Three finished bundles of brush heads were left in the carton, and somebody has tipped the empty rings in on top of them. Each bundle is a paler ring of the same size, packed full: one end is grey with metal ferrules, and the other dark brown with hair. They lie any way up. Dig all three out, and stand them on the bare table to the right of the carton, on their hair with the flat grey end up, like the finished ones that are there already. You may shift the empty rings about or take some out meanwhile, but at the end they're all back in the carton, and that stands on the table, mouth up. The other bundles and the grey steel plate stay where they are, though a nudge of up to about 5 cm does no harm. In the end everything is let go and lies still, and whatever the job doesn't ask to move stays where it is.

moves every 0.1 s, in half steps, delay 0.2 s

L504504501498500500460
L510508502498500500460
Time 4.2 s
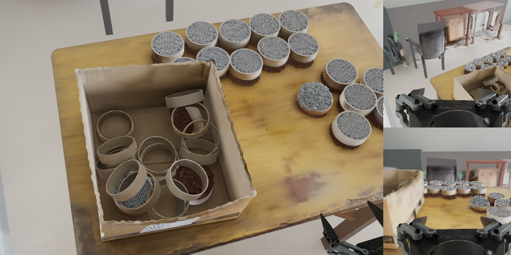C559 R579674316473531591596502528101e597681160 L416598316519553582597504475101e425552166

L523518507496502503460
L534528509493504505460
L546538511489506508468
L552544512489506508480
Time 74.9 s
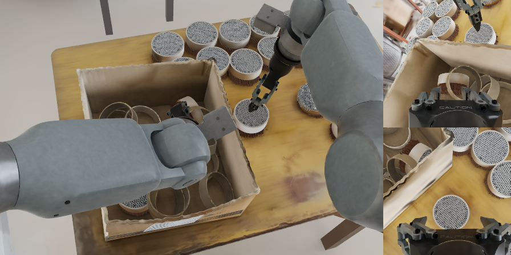C559 R546689384488599504551502586101e562600291 L508682370512571570551556435040e436578279

L504518526493500507490
L503522534493498505500
L502514526494498503500
L499510522
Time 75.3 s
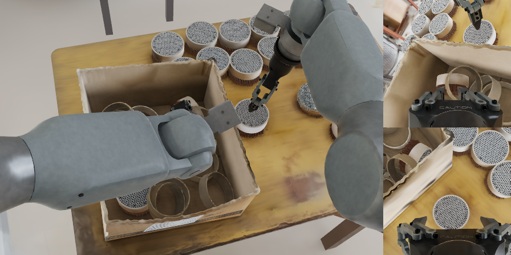C559 R546689384488599504551502586101e562600291 L509686373509575566548554431026e439579281

L501514518
L500518514e515510508
L499506508e512502502
L499506508
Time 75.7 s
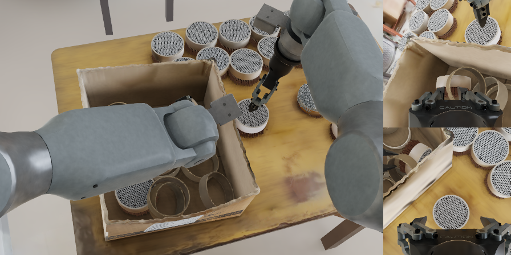C559 R546689384488599504551502586101e562600291 L509689377509575565548554431026e442582283

L499508508
L501512510
L499510510
L501508508
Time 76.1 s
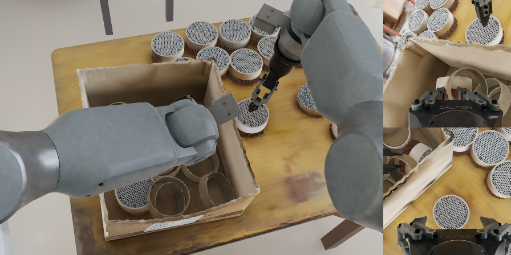C559 R546689384488599504551502586101e562600291 L509691378508575565549554431026e444583284

L499506506
L501502504
hold
hold
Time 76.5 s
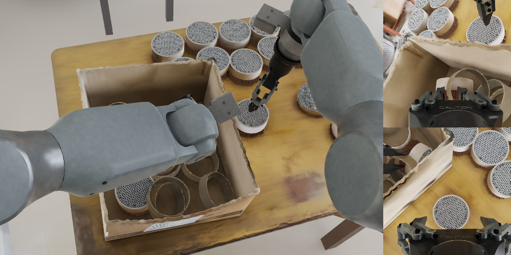C559 R546689384488599504551502586101e562600291 L509692379508575565549554431026e444584284

hold
hold
L500500500500498502474
L500500500500498502474
L500500500500500500485
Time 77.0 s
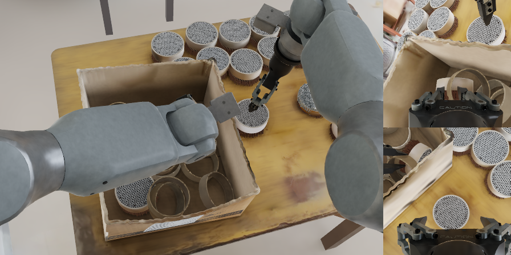C559 R546689384488599504551502586101e562600291 L509692380508575565549554432016e444584284

hold
hold
hold
hold
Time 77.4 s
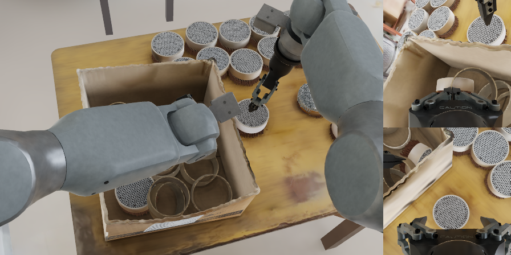C559 R546689384488599504551502586101e562600291 L509692380508575565549554432003e445584284

hold
L500496498
L500490498498498500498
L499468496500498500498
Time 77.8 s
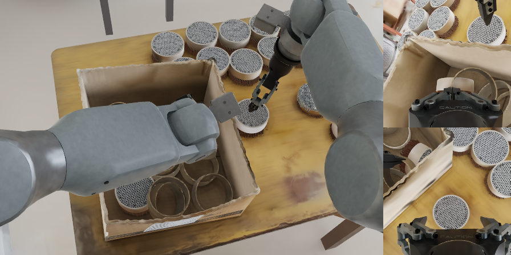C559 R546689384488599504551502586101e562600291 L509692379508575565548554432003e445584284

L502448498
L500452470491502493498
L496466444480506485498
L496480462486504488498
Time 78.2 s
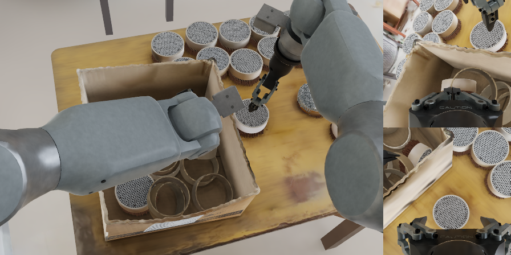C559 R546689384488599504551502586101e562600291 L509684377509577563549552430003e442580281

L498494460484504488498e479474479
L506504434473508482498e472472476
L499500437472506476498
L501508439472504474498
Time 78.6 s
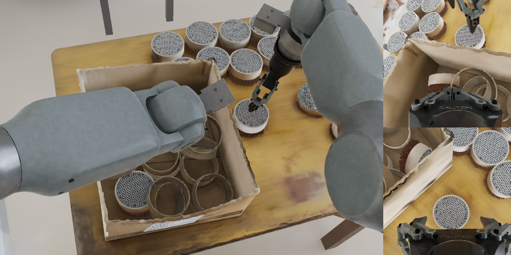C559 R546689384488599504551502586101e562600291 L510682365521584550551534421003e435575277

L509512440474504474498e466498489
L515512441474506474498e476498491
L512518446474504476498
L511522452474502474498
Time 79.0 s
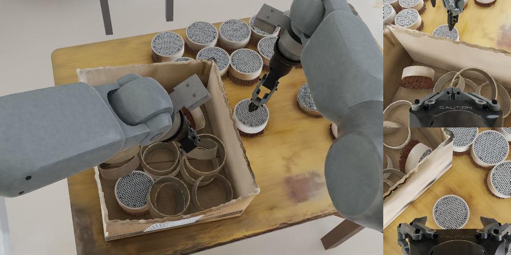C559 R546689384488599504551502586101e562600291 L512685352539587531552508415003e426575275

L507514469483502484498
L506518483491500491498e502502502
L510522482492502489498e507504505
L501530482491500491498
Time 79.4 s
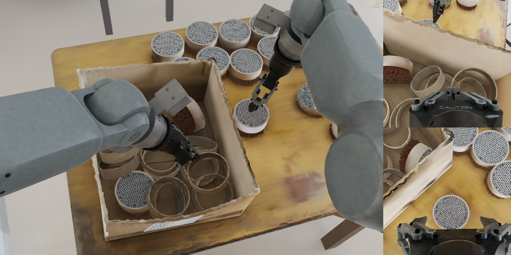C559 R546689384488599504551502586101e562600291 L515688345551584520551490414003e421578276

L500522488493500495498
L501516496
L500514502
L499516504
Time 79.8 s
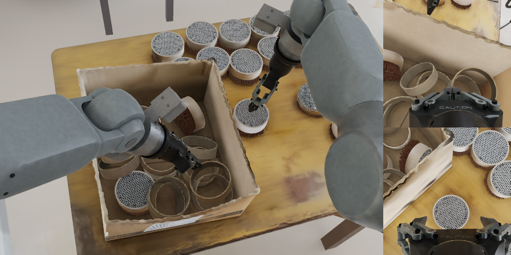C559 R546689384488599504551502586101e562600291 L515693342554582516549484415003e422580277

L499514504502500502498
L497514505
L498512500
L498514498
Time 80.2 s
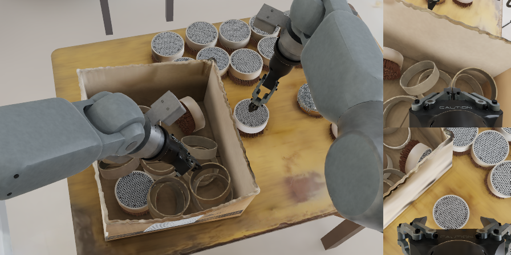C559 R546689384488599504551502586101e562600291 L515696343554582517550485414003e422581278

L500508500
hold
hold
hold
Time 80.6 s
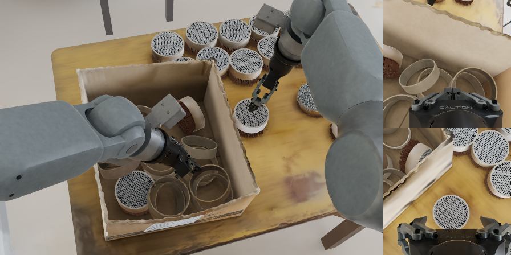C559 R546689384488599504551502586101e562600291 L515698343554583516550485414003e422582279

hold
L498500502500500500540
L498500500500500500540
L500500500500500500540
L500500500500500500540
